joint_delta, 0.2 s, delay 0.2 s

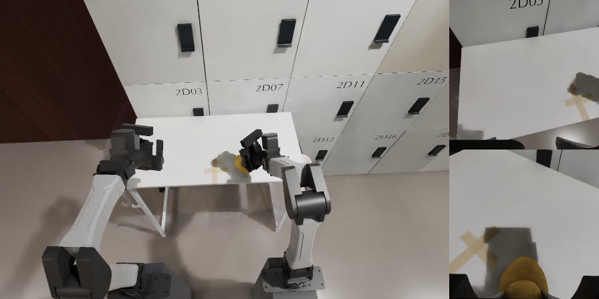R joints 6 111 61 7 -29 -21, 448 -138 66, 59 54 -60, 65 -76 -5, 38. L joints -4 78 66 -29 7 5, 370 208 233, 74 -17 -65, -22 -98 1, 74. Camera -123 -47 987, 57 0 -82, -4 -100 -3

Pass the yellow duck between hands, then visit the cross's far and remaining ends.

R496612736044243077462 L457690495647674668500
